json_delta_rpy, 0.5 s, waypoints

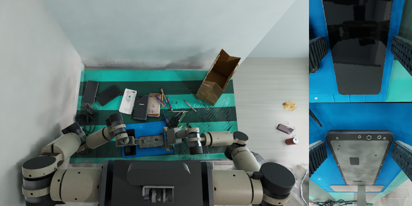R 215 -34 14, -5 45 -89, -99 -11 0, 75. L 190 157 9, 0 0 -100, -11 99 0, 74. Camera 72 13 1226, 30 0 -95, 2 -100 1

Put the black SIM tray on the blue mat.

{"right": {"position": {"x": 75.0, "y": -25.0, "z": 90.5}, "rotation": {"roll": -10.7, "pitch": -7.5, "yaw": 21.1}, "grip": 0.62}, "left": {"position": {"x": 42.6, "y": -20.3, "z": 89.5}, "rotation": {"roll": 0.0, "pitch": -6.3, "yaw": -22.1}, "grip": 0.47}}
